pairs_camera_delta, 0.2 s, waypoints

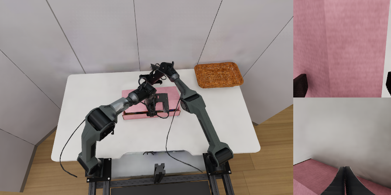R -11 -86 1175, -56 39 73, 83 18 53, 0. L 29 45 1007, 11 35 93, 8 93 -36, 99. Camera 1051, -2 -48 -88

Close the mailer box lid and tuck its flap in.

R: position x=-1 y=-1 z=+1 rotation rx=+0.5 ry=+0.5 rz=-0.5 | L: position x=-1 y=+3 z=-1 rotation rx=-1.0 ry=-0.1 rz=+0.1 grip=+1
